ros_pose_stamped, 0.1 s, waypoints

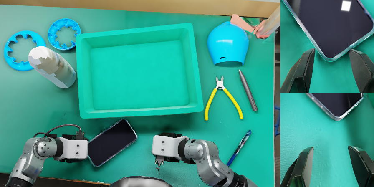R 164 -14 43, 6 66 -74, 99 -10 -1, 45. L 143 209 16, 1 -52 -85, -100 -1 0, 45. Camera 156 2 865, 20 5 -98, 5 -100 -4
right_pose: {position: {x: 0.1645, y: -0.0135, z: 0.0431}, orientation: {x: -0.695, y: -0.624, z: -0.262, w: 0.243}}
right_gripper: {position: 0.0447}
left_pose: {position: {x: 0.1430, y: 0.2088, z: 0.0155}, orientation: {x: 0.686, y: -0.676, z: 0.193, w: 0.189}}
left_gripper: {position: 0.0454}

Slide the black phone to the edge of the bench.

right_pose: {position: {x: 0.1642, y: -0.0142, z: 0.0428}, orientation: {x: -0.697, y: -0.620, z: -0.265, w: 0.243}}
right_gripper: {position: 0.0452}
left_pose: {position: {x: 0.1420, y: 0.1887, z: 0.0155}, orientation: {x: 0.687, y: -0.664, z: 0.212, w: 0.207}}
left_gripper: {position: 0.0452}
